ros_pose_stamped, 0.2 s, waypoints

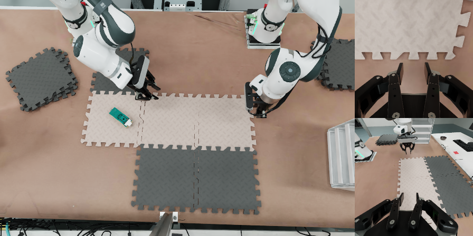R 478 -60 212, 10 64 -76, 99 -16 0, 42. L 498 408 75, 2 2 -100, -100 1 -1, 42. Camera 872 45 1041, -32 -2 -95, -2 100 -1
right_pose: {position: {x: 0.4781, y: -0.0604, z: 0.2120}, orientation: {x: -0.715, y: -0.608, z: -0.262, w: 0.224}}
right_gripper: {position: 0.0420}
left_pose: {position: {x: 0.4983, y: 0.4081, z: 0.0753}, orientation: {x: -0.702, y: 0.712, z: 0.001, w: 0.011}}
left_gripper: {position: 0.0422}

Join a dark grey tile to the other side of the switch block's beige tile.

right_pose: {position: {x: 0.4848, y: -0.0714, z: 0.2090}, orientation: {x: -0.738, y: -0.583, z: -0.252, w: 0.229}}
right_gripper: {position: 0.0422}
left_pose: {position: {x: 0.4983, y: 0.4081, z: 0.0752}, orientation: {x: -0.703, y: 0.711, z: 0.001, w: 0.011}}
